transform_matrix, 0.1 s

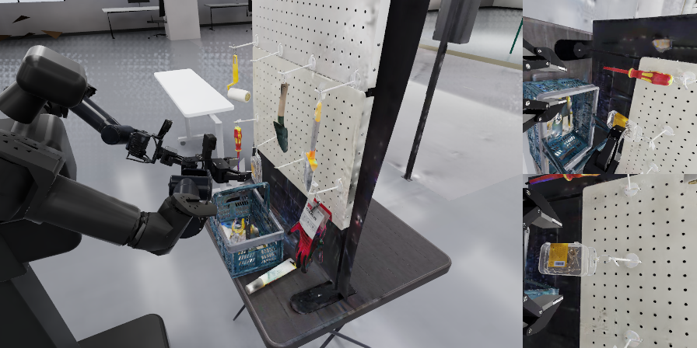R 562 99 303, 98 8 -18, 8 -100 -1, 92. L 416 275 255, 83 -31 -46, -20 -94 27, 39. Camera 204 -820 889, 35 77 -53, 91 -42 0
right matrix: 0.179 0.080 0.981 0.562 0.009 -0.997 0.080 0.099 0.984 -0.006 -0.179 0.303; gripper: 0.092
left matrix: 0.517 -0.205 0.831 0.416 0.133 -0.940 -0.314 0.275 0.846 0.273 -0.458 0.255; gripper: 0.039

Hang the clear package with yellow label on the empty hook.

right matrix: 0.179 0.085 0.980 0.548 0.010 -0.996 0.085 0.099 0.984 -0.005 -0.179 0.305
left matrix: 0.516 -0.205 0.832 0.416 0.133 -0.940 -0.314 0.275 0.846 0.273 -0.458 0.255; gripper: 0.040
